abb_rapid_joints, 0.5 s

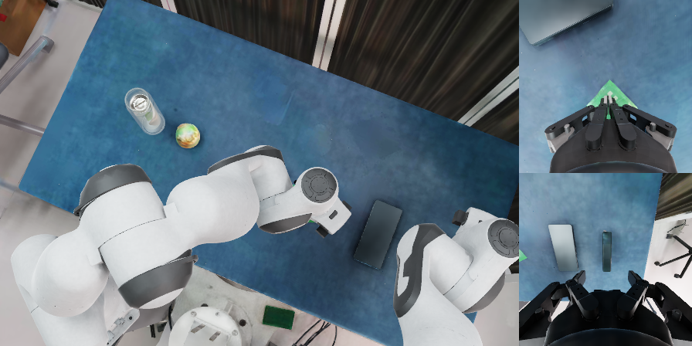R joints -32 10 17 -134 -8 138 -63, 476 -378 127, -10 -1 -99, 15 -99 0, 85. L joints -29 26 -5 -130 5 157 19, 439 -53 26, 0 -1 -100, -98 20 -1, 1. Camera 218 -64 1473, 16 11 -98, 53 -85 -1
T_ROB_R: MoveAbsJ [-31.6,10.1,17.2,-133.7,-7.6,137.9,-62.8], vmax, fine, tool0;
T_ROB_R: g_MoveTo 84.9;
T_ROB_L: MoveAbsJ [-28.8,26.4,-5.2,-130.1,4.7,156.6,18.9], vmax, fine, tool0;
T_ROB_L: g_MoveTo 1.5;

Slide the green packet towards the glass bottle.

T_ROB_R: g_MoveTo 85.0;
T_ROB_L: MoveAbsJ [-27.9,22.8,-5.6,-139.7,4.0,162.4,18.7], vmax, fine, tool0;
T_ROB_L: g_MoveTo 0.3;
